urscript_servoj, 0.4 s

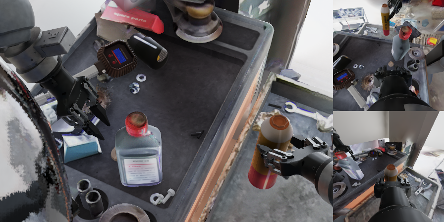R joints -139 -51 78 106 95 -4 -1, 526 20 96, 41 70 -58, 86 -51 -1, 59. L joints 149 -8 -103 -116 -37 35 57, 360 307 64, 22 -45 -87, -91 -42 -1, 35. Camera 31 -119 790, 48 39 -79, 63 -78 0
servoj([-2.4180, -0.8854, 1.3656, 1.8532, 1.6633, -0.0738, -0.0171]) # right
rq_move(108) # right
servoj([2.6050, -0.1417, -1.7990, -2.0260, -0.6516, 0.6037, 0.9958]) # left
rq_move(168) # left

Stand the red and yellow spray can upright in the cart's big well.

servoj([-2.3949, -0.8963, 1.3828, 1.8602, 1.6876, -0.0989, -0.0126]) # right
rq_move(211) # right
servoj([2.6082, -0.1459, -1.7956, -2.0290, -0.6511, 0.6026, 0.9936]) # left
rq_move(167) # left
